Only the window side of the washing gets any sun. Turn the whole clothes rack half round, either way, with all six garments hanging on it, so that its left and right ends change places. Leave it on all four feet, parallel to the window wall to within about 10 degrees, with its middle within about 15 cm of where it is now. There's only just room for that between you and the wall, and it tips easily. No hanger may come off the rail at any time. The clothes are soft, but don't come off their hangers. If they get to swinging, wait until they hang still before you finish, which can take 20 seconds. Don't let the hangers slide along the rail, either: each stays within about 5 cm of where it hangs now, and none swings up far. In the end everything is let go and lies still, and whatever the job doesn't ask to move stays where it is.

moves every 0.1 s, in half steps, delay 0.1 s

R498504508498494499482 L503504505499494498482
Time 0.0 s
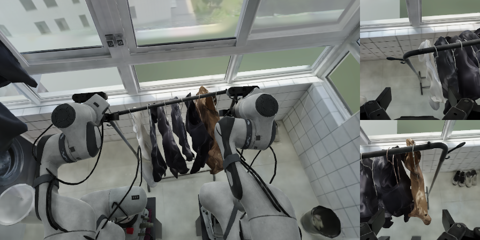C559 R557703378498588548600499505088e548655228 L413700370498587549600498508088e439657221

R494506513497490497482 L506508510499490498482
R491512526495478495485 L511516522495480495484
R487514540493470494495 L516520531494470492494
R482518557492458492500 L523528546492460490500
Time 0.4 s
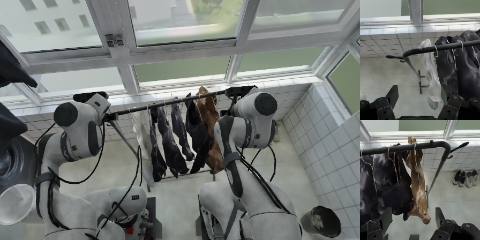C559 R556705380497589546599498512070e550652231 L414702371496588547599496514070e440654223

R481520569489450489500 L524532554491452487500
R479528585485440486500 L528536566490442485500
R476532595483434485500 L531538575489434480500
R475536605482428483500 L535540582487428480500
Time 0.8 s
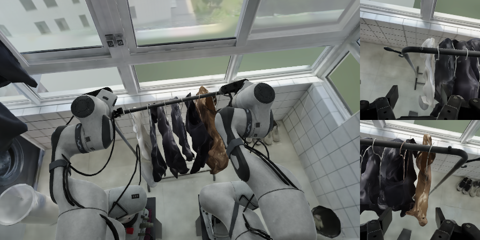C559 R552709388489592538592495539070e557643243 L419709377491591541591491540070e445647232

R476538610483426481500 L538544587486426477500
R477540612483426481500 L540544590486426477500
R477540612481426480500 L541544592486428477500
R478540608481426480500 L541544592487428478500
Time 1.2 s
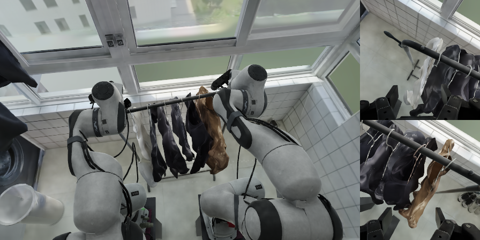C559 R547716401486595526571492570070e561633266 L424717387486594530570487571070e449638249

R475538605478426482500 L543544591486426475500
R473536605480426482500 L546544587486426475500
R473534607480424482500 L549544584486426475500
R471534606480424482500 L552542581484426475500
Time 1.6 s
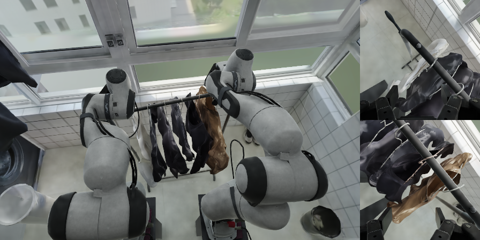C559 R544722413487598514543493590070e557629287 L430724396487597521542486590070e449632266

R471536606478426483500 L551542578484426475500
R474534601480432484500 L546538573484432477500
R476530595481436485500 L539534569484438481500
R482524582485446488500 L531526560486448484500
